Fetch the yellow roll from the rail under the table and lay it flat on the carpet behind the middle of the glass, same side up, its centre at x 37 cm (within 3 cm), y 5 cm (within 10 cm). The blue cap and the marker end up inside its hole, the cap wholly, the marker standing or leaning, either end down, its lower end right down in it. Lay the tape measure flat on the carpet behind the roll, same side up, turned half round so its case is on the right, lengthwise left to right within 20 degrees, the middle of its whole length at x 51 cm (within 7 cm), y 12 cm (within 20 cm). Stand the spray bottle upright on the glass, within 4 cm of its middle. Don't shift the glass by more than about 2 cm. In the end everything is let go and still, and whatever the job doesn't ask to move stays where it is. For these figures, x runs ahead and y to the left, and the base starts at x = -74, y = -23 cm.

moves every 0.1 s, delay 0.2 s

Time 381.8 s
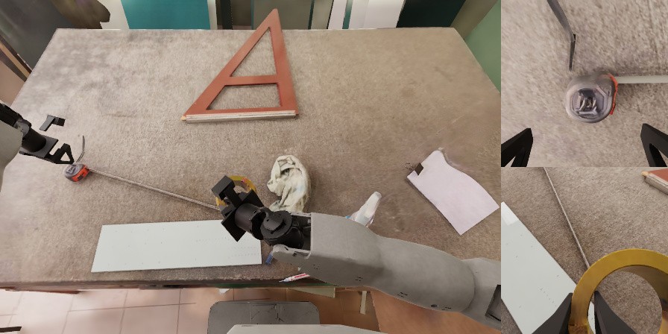C560 R480646308440562550564500577018e615628249 L341674357502600507595500470089e382599256 E500561

L508537499
L505526503
L503516506
L502506505500500501460
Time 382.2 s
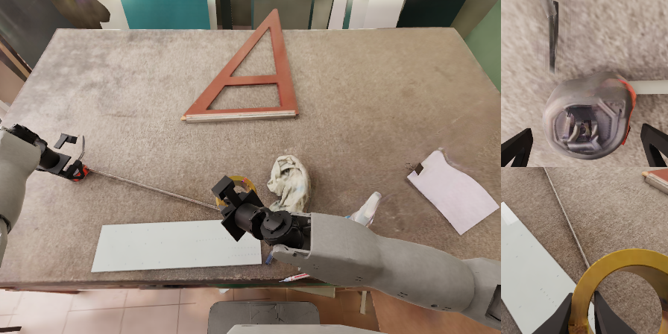C560 R480646308440562550564500577018e615628249 L341691353503600505595498470089e388604259 E500561

L501500503500500501460
L500499501500500500460
L500499500500500500460
L500498500500500500460
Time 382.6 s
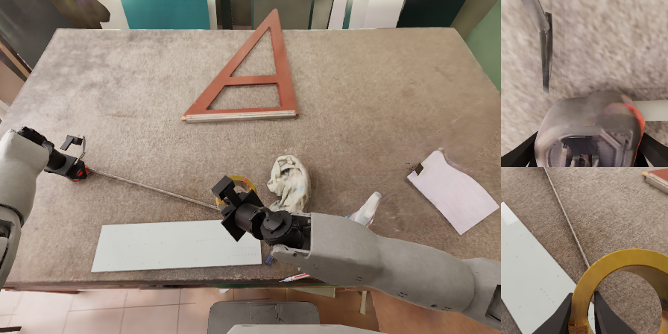C560 R480646308440562550564500577018e615628249 L343695355503600506595499470066e391605263 E500561

L500498500500500500460
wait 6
L500484500
L500470500
L498452500
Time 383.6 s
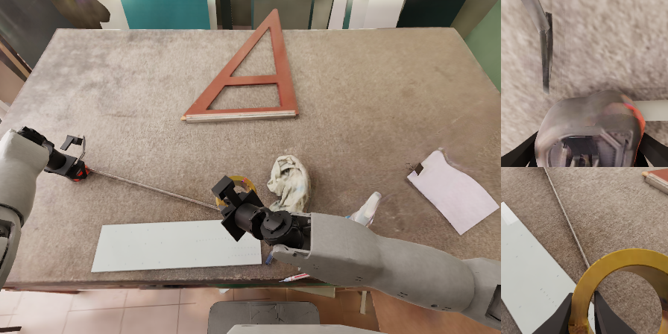C560 R480646308440562550564500577018e615628249 L343694355503600506595499470066e390605262 E500561

L493443499501500501490
L499454501501503501490
L505471502501505501490
L518489503501508500490
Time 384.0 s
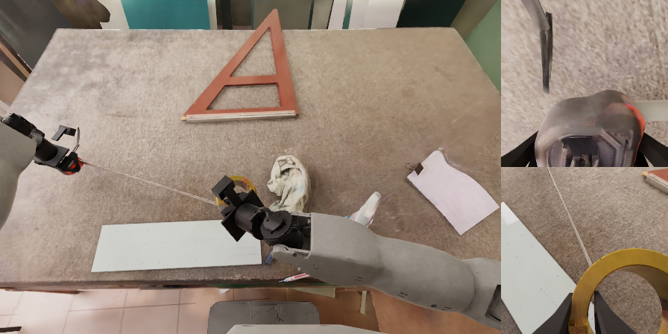C560 R480646308440562550564500577018e615628250 L344679355503600505595499469066e383602255 E500561

L530499505500511499490
L529503503500512499490
L524500504500511500490
L522498505500511500490
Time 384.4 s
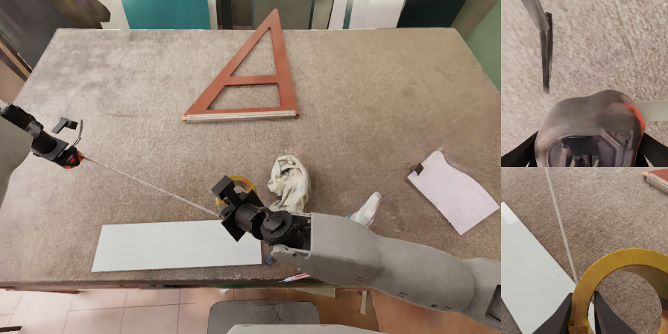C560 R480646308440562550564500577018e615628249 L349673356503600506592500460066e380599251 E500561

L522495506500512500490
L528494508501515500490
L533493510501518500490e504503502
L529494509501516499490e505503503
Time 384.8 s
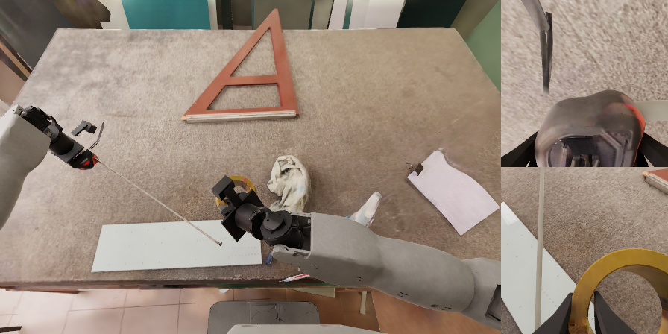C560 R480646308440562550564500577018e615628249 L361676357504600504582499443066e381601251 E500561

L523496507501512499490
L523498505500511499490
L523496506501512500490
L528495509501515500490
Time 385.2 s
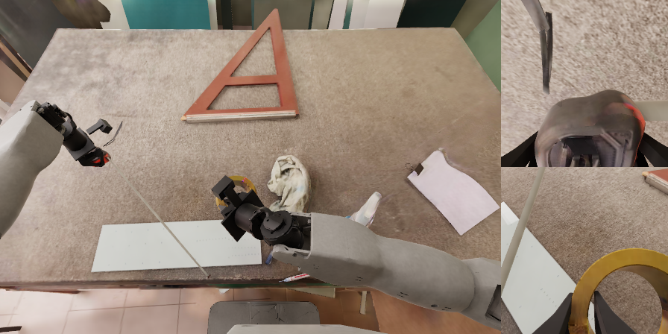C560 R480646308440562550564500577018e615628249 L371675359506600503569498427066e381602251 E500561

L533494510501518500490
L537494511501520499490
L539495511501520499490
L532495510501517499490
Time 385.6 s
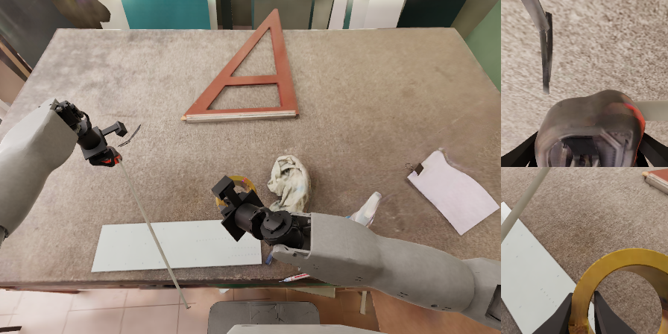C560 R480646308440562550564500577018e615628249 L382675360505600502551499414066e382602253 E500561

L526494509501514500490
L521494507501511500490
L519495507501511500490
L524495507501514500490
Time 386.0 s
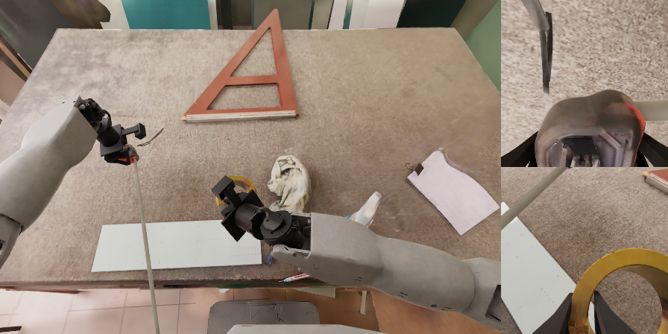C560 R480646308440562550564500577017e615628249 L394676363507600501532498405066e385603255 E500561

L531495509500518500490
L538494510500520499490
L541494512501520498490
L540494511501520499490
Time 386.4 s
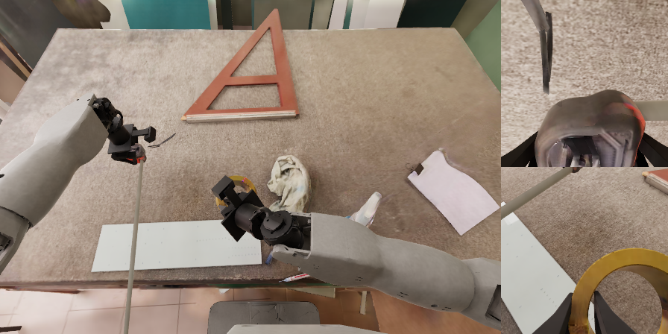C560 R480646308440562550564500577017e615628249 L403676364506600499509498400066e387603258 E500561

L536494510501521500490
L536494511501521500490
L537493511501520499490
L538494511501520499490
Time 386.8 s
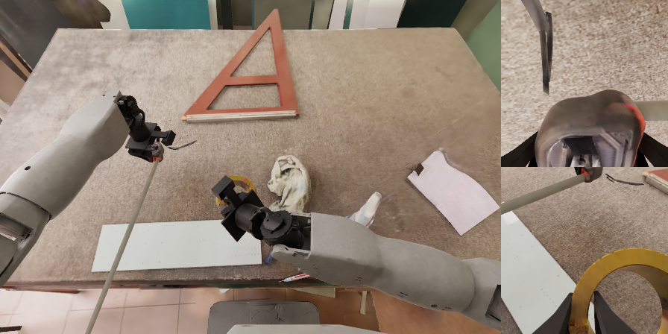C560 R480646308440562550564500577017e615628249 L418676366506600497480498402066e391604263 E500561

L538495510501521500490
L537495511501521500490
L538495511501520499490
L537496511501520499490
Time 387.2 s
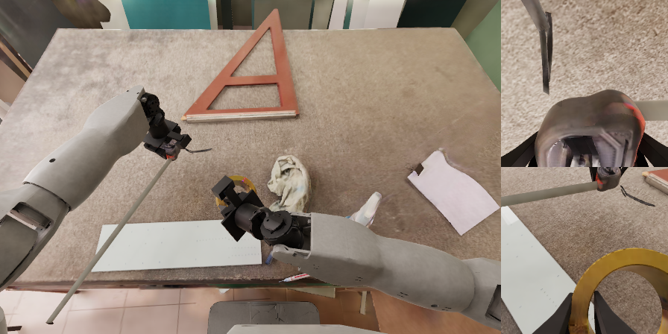C560 R480646308440562550564500577017e615628249 L430676368506600495456498410066e396605268 E500561

L536497511501520500490e516494520
L536498510500520500490e517493520
L536496512501520500490
L536495514501520499490
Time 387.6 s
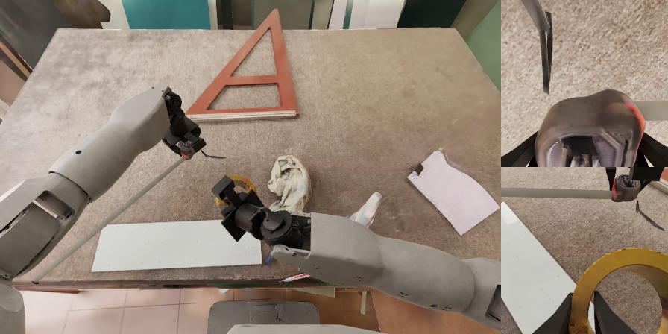C560 R480646308440562550564500577017e615628249 L446677370505600493429499429066e403605275 E500561

L537498512501520500490
L538500511501520499490
L537500510501520500490
L536499510501520500490
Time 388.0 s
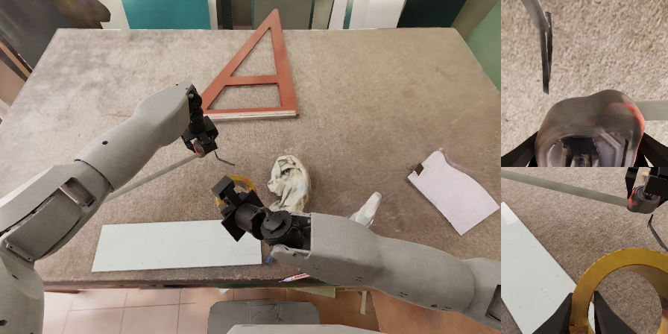C560 R480646308440562550564500577017e615628249 L459678373503600492412499452066e411605281 E500561

L535498511501519500490
L528498510501515499490e516487518
L522498509501511500490e511485516
L514496509501508500490
